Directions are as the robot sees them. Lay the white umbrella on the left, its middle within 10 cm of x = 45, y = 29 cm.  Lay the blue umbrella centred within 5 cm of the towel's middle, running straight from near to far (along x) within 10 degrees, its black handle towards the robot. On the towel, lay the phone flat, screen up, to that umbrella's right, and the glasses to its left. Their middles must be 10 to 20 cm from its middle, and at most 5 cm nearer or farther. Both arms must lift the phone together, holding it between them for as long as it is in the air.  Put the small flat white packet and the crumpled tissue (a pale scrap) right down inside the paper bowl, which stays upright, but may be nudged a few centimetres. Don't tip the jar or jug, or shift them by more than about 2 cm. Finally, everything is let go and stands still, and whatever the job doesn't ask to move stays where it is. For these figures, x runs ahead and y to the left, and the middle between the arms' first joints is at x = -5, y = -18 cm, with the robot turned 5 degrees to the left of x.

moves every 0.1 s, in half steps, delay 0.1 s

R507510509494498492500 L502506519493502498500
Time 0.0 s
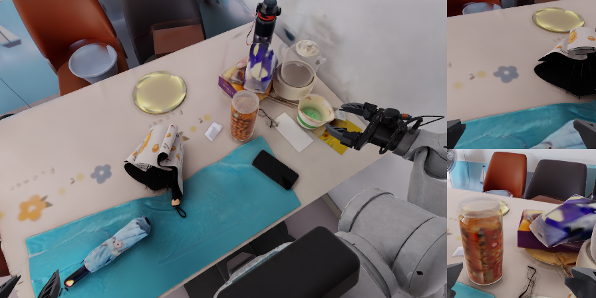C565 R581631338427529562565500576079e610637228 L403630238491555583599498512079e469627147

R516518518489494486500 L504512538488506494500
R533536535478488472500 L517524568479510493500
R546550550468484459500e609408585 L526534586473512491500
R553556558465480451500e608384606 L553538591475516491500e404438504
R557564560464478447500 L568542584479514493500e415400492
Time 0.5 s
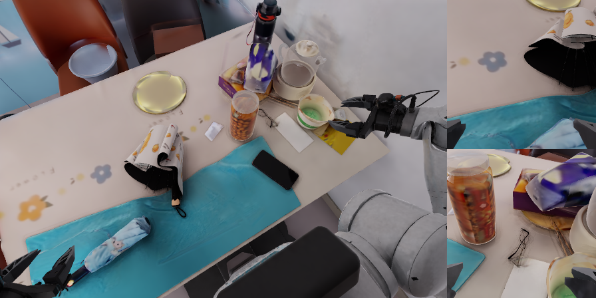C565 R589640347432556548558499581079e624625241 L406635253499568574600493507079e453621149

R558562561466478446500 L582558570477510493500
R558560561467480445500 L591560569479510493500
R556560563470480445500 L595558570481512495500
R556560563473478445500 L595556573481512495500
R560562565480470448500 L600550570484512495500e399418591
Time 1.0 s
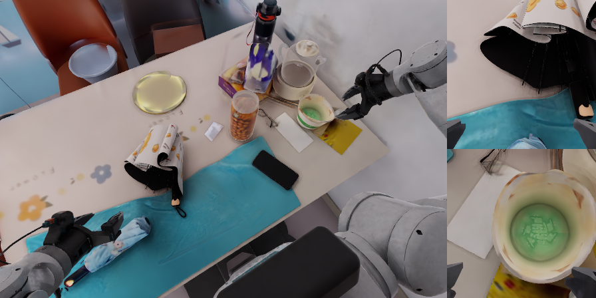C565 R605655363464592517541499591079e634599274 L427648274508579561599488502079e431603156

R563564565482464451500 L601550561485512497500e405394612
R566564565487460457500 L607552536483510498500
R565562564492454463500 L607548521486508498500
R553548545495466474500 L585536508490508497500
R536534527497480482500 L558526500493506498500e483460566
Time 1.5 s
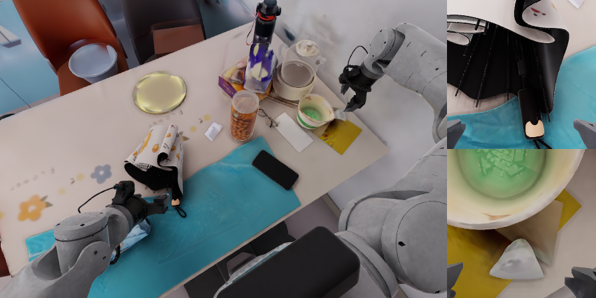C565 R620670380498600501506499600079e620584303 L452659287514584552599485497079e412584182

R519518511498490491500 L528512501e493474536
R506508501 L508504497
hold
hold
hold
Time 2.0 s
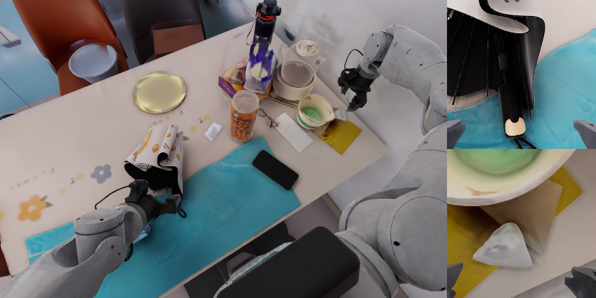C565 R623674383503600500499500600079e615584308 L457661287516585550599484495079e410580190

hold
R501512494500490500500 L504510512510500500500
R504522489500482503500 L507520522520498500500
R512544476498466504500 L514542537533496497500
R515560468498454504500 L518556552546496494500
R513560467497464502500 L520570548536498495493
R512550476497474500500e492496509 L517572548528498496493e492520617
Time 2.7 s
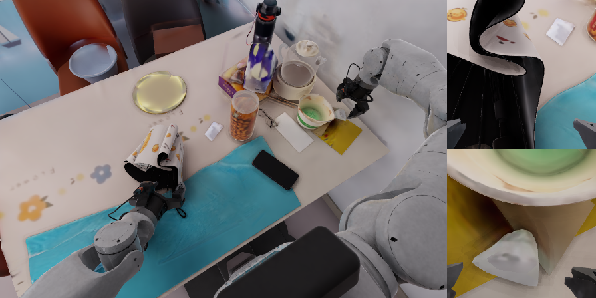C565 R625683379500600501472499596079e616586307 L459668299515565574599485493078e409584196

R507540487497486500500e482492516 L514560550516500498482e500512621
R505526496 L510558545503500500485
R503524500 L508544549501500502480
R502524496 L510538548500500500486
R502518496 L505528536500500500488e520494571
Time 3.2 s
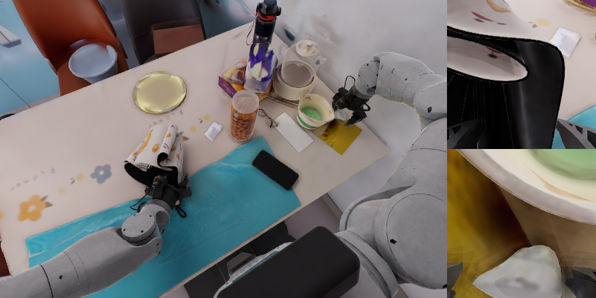C565 R625692377499600500463500593079e613587310 L463681312516557581598484492050e409588220

R502512499e481490515 L502518526501500502494e519484561
R502506499500500500465e484488512 L497510512500502503460
R508498501499498496465 L497504502498500501460
R500500500502500499479 L494502502498498501474
R498500501500500500493 L498502501500500500479
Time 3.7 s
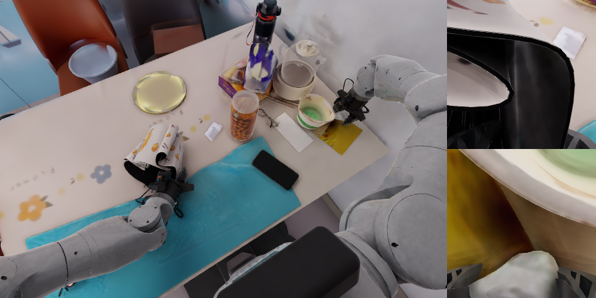C565 R626694377500600500463500593052e610586312 L463684316515557581598484493022e412587230

R500500500500500500493 L500502500500502500480
R502500499500500500493 L500500500500502500480
R497486500 L500488500
R500470500 L500478500
R500446503 L501454502500500500481e504454505
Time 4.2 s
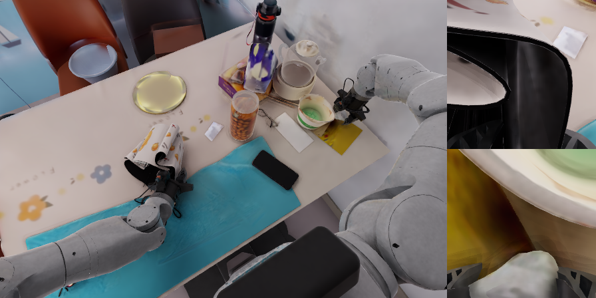C565 R626692376500600499463501593052e612585311 L463683316515557581598484492019e412586230

R498428504 L504438502502500499484e504438502
R493438508 L508442507503504500488
R492456509 L502458506503502500488
R497478502 L498476504503500500488
R498492501 L500490503e502490503
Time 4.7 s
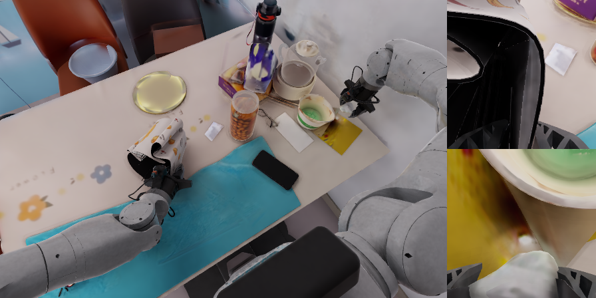C565 R626680376500600500463500593052e617581306 L463672316516557580598484492013e412576228

L498496501e503492508
L501494504
L501494504
L501494504
L501494504
L500496503
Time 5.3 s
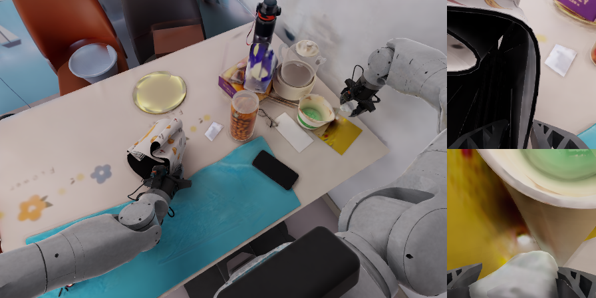C565 R626679376500600500463500593051e618581305 L463672316516557581598484492013e412575229

hold
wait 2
R493488508500502500490 L483494501
R487476513 L466490501
R471448528503506500504 L424482503
R461428538503508500500 L397474501
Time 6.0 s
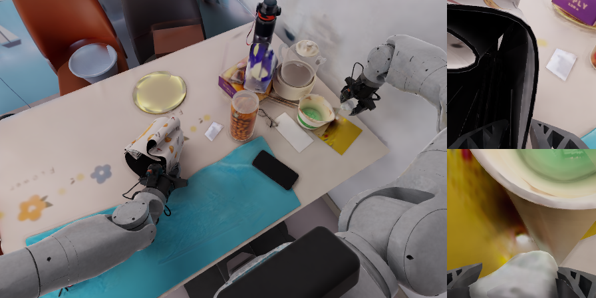C565 R625676377501600499465501594051e617580306 L459670316518557581598484490013e412573225

R441426538502508503490 L376466503501498502490
R438432531501512502490 L373464502
R424458506501514502504 L370468502
R412480485503516500500 L372472498500498503490
R410504469501516502490 L375496483e496518450
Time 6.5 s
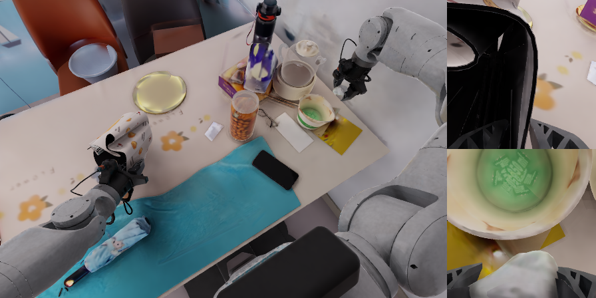C565 R609662382501600500478500597051e614575307 L431662316519557580598483489013e410570208

R412518462500516503490 L380514472501498502490e494530456
R437538471500510503504 L386536457
R460552481501504502500 L390550449498500501490
R484566489499504498490 L390556443
R492572493 L390556443
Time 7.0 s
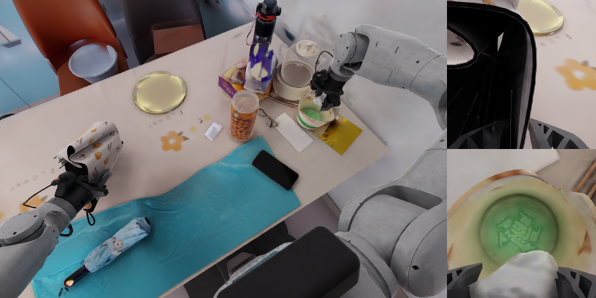C565 R594670376500600501489499599051e616576306 L404668308521556580598484486013e409575201

R502570496499498498504 L406558451
R504566495 L422560462
R502552496499500498490 L457552480
R500540497 L476548488
R500526500498500501504 L491534492
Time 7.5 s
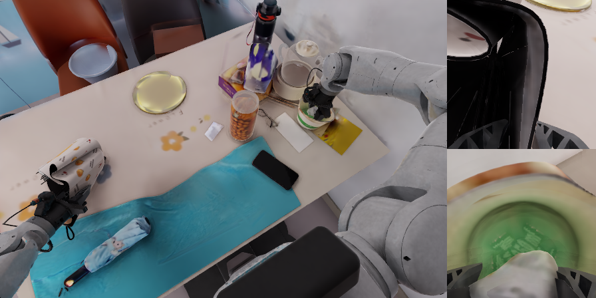C565 R593685375500600500489500599051e611578311 L386680299520556581598485487013e408583206

R500514500 L495528491
R500506503500500500514 L498520491497500500534e502500522
R497502502500498500510 L501518492496500498534e501494524
R497500502501498502505 L500514490494500499525
L495506494498498501506
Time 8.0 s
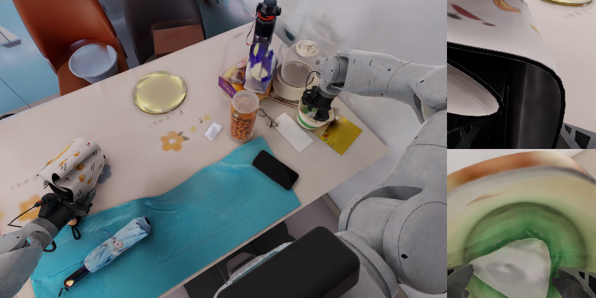C565 R594688375500600499489501599061e610579312 L386683299520556580598484486042e408585211

L496504495
L499506493
L499506493
L499504496
hold
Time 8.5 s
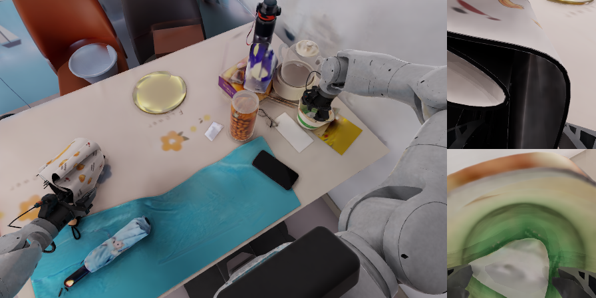C565 R593688375500600500488500599061e610579311 L385684298519556580598485487045e408584210

hold
R500486500 L498494491
R500470500 L495488484
R500440500 L491478469
R500416500 L491470459
R485408497503500500500 L486460450
R471410489502496499500 L487454444e506470439
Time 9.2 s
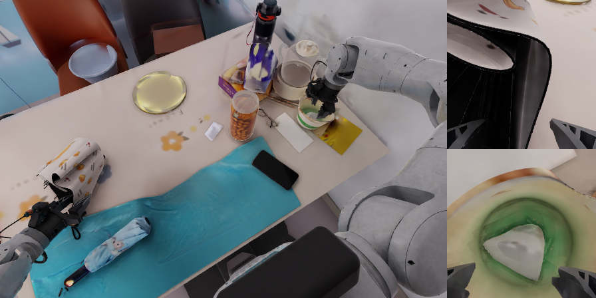C565 R593675374501600499488501599061e614577308 L384679290519557580598485487045e408581203

R441426467502486499500 L490454442496504501500e511472439
R419440451503482498500 L496460442492508503500
R401452435502478496500 L506462452489516506506
R398456430502474493500 L520472451481524508506
R398458427502472493500 L530478454474530515508
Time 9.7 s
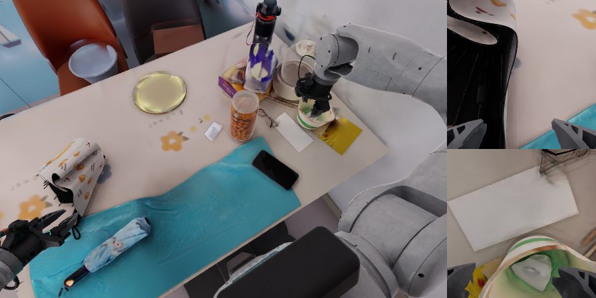C565 R576659363505600501474500597061e618573303 L384671275525564573597485480049e411573190

R398456430502474493500 L541486455469536519506
R399456429502474493505 L547488456468540520509
R401458428504472492505 L547492453467540523507e521434524
R401460428504474492505 L549492452467538526509e526434520
R401460428504474492500e422430523 L550490456470538526507
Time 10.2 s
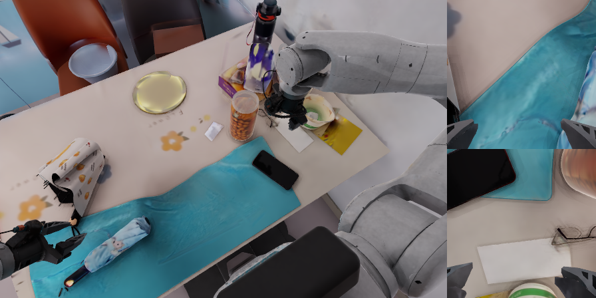C565 R549647344510599506453500588066e609562307 L395669262530586540587492451062e415557195

R400462430504474492500e412430520 L550490456472538529509
R404462435505474491500 L550492454473538531507
R407490461507476492500 L548492458478534527508
R411516486505478494500 L540494464483528523505
R418550521502482493500 L528496474488518517500e524474504
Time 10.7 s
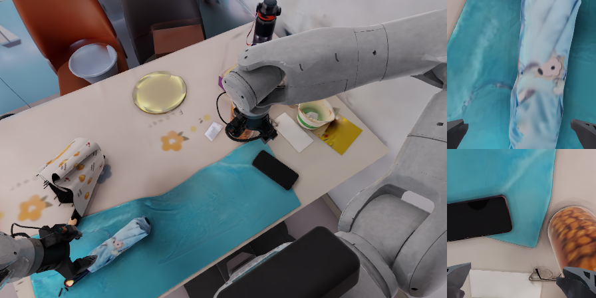C565 R524640331514598513435499576068e587550313 L406667251513598511568499427076e424541202

R420574547501484494500 L519496482491514512500e514484499
R426588558501486494500 L509496495496508505500
R427590559502486496500 L503496500
R427590559502486496500
R427590559504486495500
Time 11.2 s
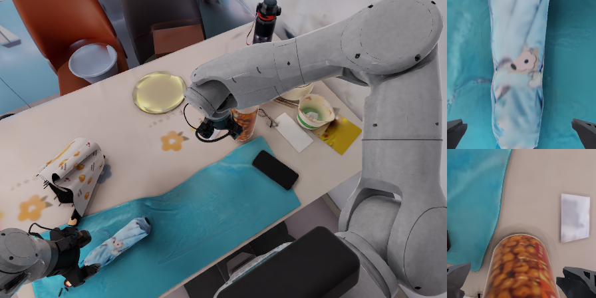C565 R503658344514597518424499565068e561558320 L410667248507600505563499422077e427537203

R430588557504488495500
R435584553502490496500
R452564540502492496500
R470544526502494496500e443532486
R487522513e467510487
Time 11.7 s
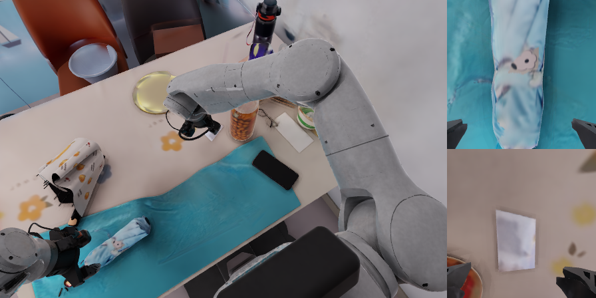C565 R486676357515596522417499556068e541573321 L410666248507600505562499422077e428537203

R501508507
R503504500
hold
hold
hold
hold
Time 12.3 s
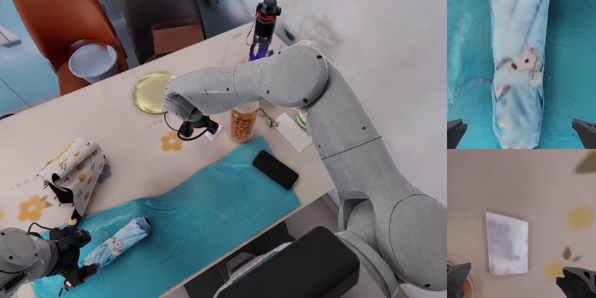C565 R485678358515596523417500555068e537574319 L410666248507600505562500422077e427537203

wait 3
R503510500 L502518503
R507522499 L506534505
R513540497 L514558505
R517552499500502500500 L512572506500502500500
R520554500e488520497 L512570503
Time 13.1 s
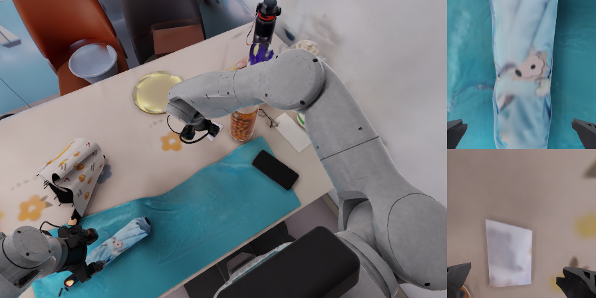C565 R487684358515596523417500556068e537577320 L410674250506600506562501422077e424542206

R518552501e484516495 L511562501e466552509
R512536503500500497494 L507554499e470548503
R508524501499500498494 L508550501
R503510500 L507538499
Re487490493 L506528498
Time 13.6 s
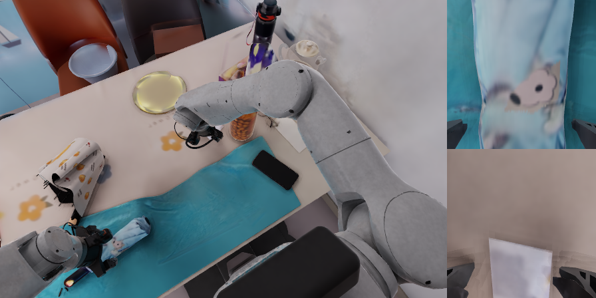C565 R490693358516596523418500557062e535581319 L412688250506600505561501421077e416552210

Re487488493 L502514499
R499496506 L502506499
hold
hold
hold
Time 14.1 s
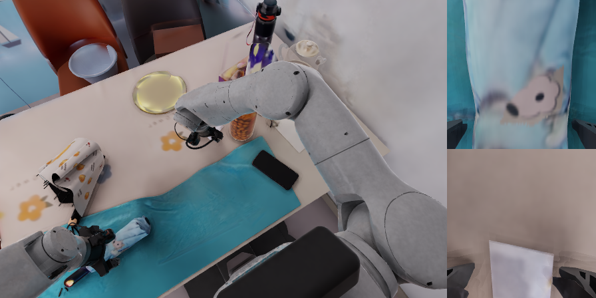C565 R490694358516596523417500556062e533580318 L412690251506600505561500421077e415555211

hold
R501502502
R501504502
R501506502
R502508499
R502508499e483494491
R502508499e480492488
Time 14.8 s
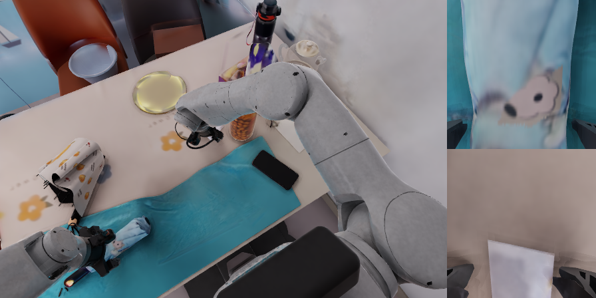C565 R490695358515596522418500557062e533580318 L412691250506600505562500421077e415555211

R500500500500500500500
R500500500
hold
hold
R502502499502500499489 L500500500500500500491
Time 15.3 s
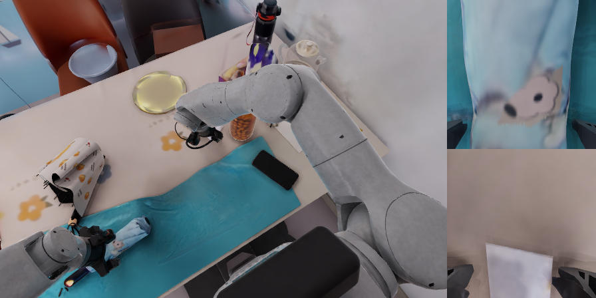C565 R490695358515596522418500557061e531579317 L412691250506600505562500421077e415555211

R503504500502500499489 L500500500500500500491
R500504500500498500483 L500500500500500500467
R502502499500500500487 L500500500500500500472
R502502499500500500493 L500500500500500500479
R502502499499500498495 L500500500500500500479
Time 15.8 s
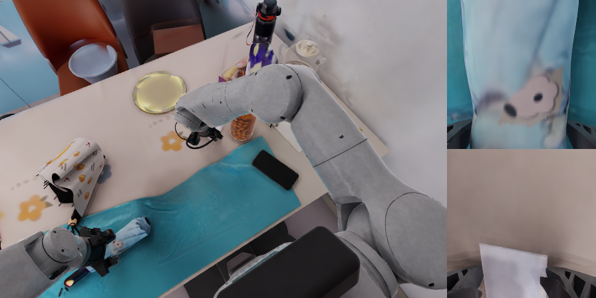C565 R489695359515596523418499557045e531579317 L412691250506600505562500421062e415555211

R502502499499500498495 L500500500500500500479
R502502499500500500495
R502482499500500500505 L500480500
R500462497 L500460500
R498448504 L500448503
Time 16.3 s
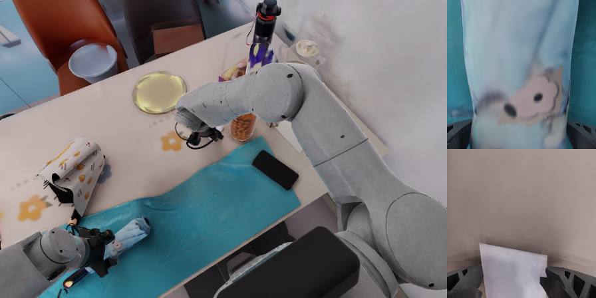C565 R490693358516596522418501557044e531578317 L412689250507600505562500421062e416553210

R496444505e500452490 L498448504
R495464504e495468491 L501468504
R496484508 L501488504
R500496503
hold
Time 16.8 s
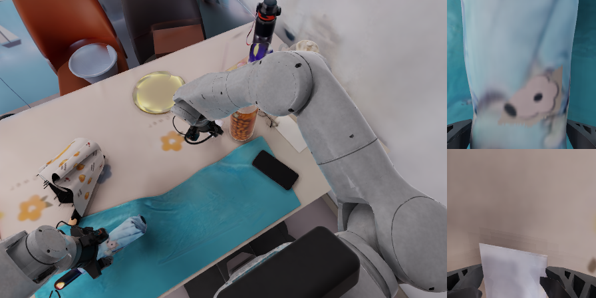C565 R490686358515596522418500557044e532571316 L412681250506600505562500421062e419548207

R497496502
R497496502
R497498502
R498498501
hold
hold
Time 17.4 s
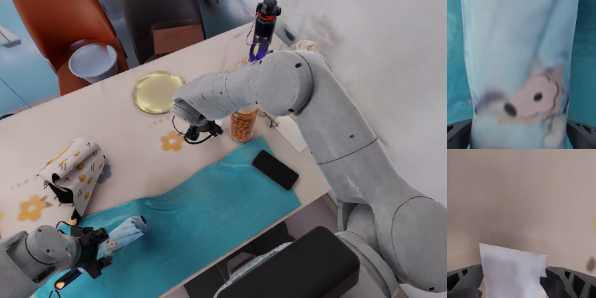C565 R490685358515596522418500557044e532570316 L412681250506600505562500421062e419548207

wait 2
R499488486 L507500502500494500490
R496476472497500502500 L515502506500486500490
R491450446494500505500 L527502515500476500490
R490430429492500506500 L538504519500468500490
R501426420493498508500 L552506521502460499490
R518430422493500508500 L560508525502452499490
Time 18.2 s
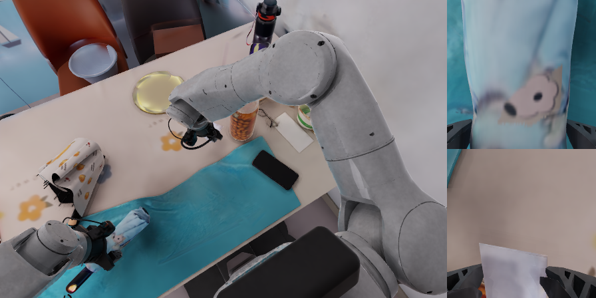C565 R489675346513598518417500556044e537560314 L418681253504600506578501437062e418550206

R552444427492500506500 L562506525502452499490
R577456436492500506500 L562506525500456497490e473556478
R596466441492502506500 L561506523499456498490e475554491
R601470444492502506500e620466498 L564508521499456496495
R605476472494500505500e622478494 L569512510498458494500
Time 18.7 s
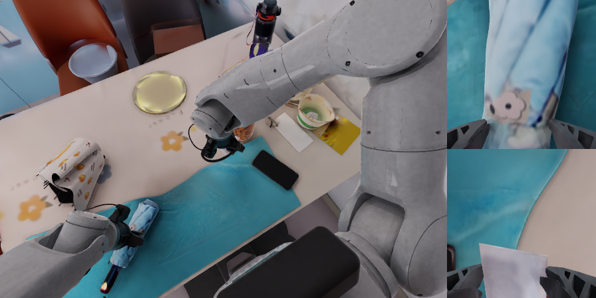C565 R506663328507599511417500556044e557545312 L431681262499599510598503479043e413559203

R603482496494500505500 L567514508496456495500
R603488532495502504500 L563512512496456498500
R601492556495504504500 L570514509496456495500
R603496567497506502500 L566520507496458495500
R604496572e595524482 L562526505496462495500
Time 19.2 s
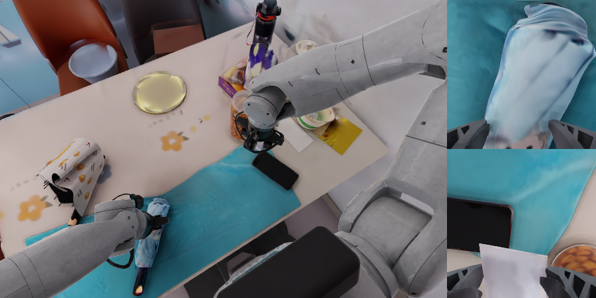C565 R533660333504600506416500555044e583542309 L444682268495599510597502523043e412562215

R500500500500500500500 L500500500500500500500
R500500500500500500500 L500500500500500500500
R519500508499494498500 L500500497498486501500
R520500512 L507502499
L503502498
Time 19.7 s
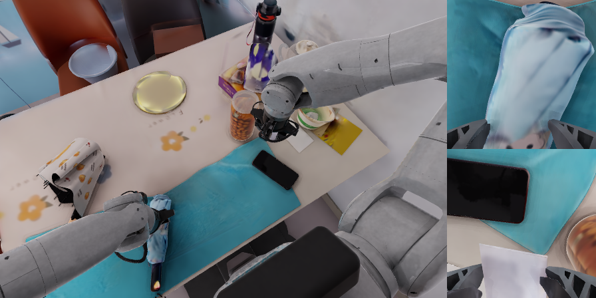C565 R541660339505600506416501555044e592545308 L447682270494599510594502534042e413563220

L502502496
L502502496
L502502496
R516500511
R529500521 L502500496
R559498543498502501500 L500496497500500500510
R583498557 L502492499500500500510
R597496569498504504500 L499488496500502500516
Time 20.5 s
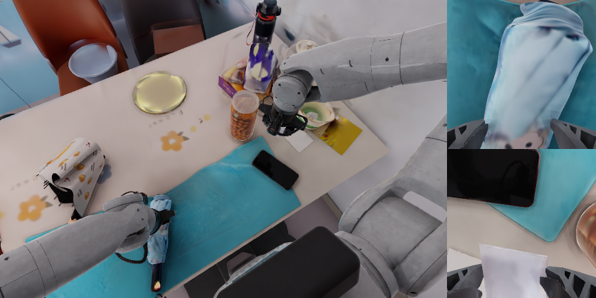C565 R550660344504600504416501554044e597546306 L448682269494599510594502534048e413563219

R600496570498504504500e564538481 L496484495500506500512
R603496574500506503500e557542486 L497480487500512500513
R598498571498504504500 L498480481500516500509
R599498572498504504500 L501480472499522498510
R601498571 L501478466500528497506
